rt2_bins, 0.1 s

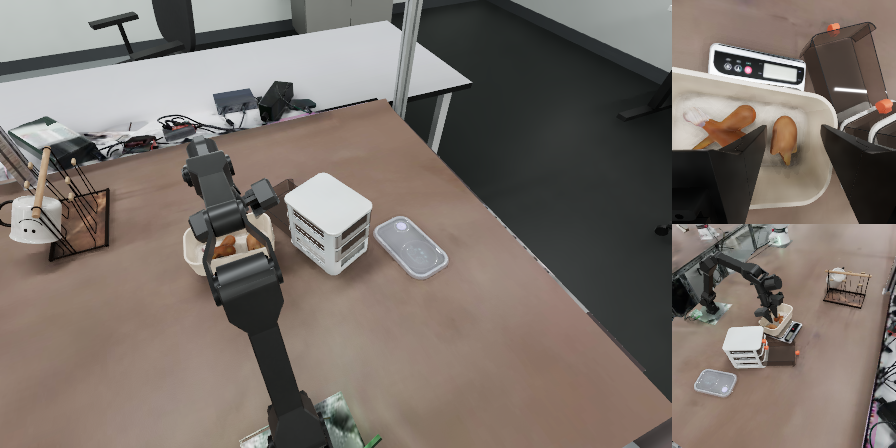R 483 -27 115, 34 -22 -92, 4 -97 24, 50. Camera -120 -1 736, 62 -26 -74, -39 -92 0

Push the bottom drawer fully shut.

0 128 129 132 127 128 131 107
